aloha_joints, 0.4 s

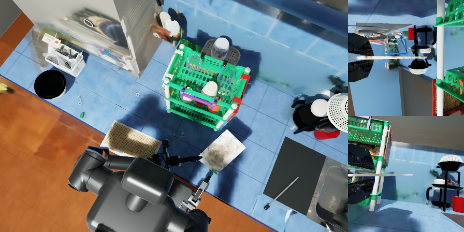R joints 52 -17 23 -110 -101 -35 52, 227 -240 152, 98 -10 15, 14 -13 -98, 20. L joints -6 26 -68 -93 102 -11 -31, 298 -157 148, 54 -82 18, -13 13 98, 6. Camera 124 -81 1435, 24 12 -96, 46 -89 0
[-0.107, 0.452, -1.194, -1.622, 1.785, -0.186, -0.539, 0.06, 0.904, -0.302, 0.398, -1.916, -1.761, -0.619, 0.904, 0.22]

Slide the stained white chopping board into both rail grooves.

[-0.099, 0.482, -1.188, -1.656, 1.816, -0.166, -0.557, 0.00, 0.916, -0.304, 0.401, -1.912, -1.764, -0.619, 0.912, 0.23]
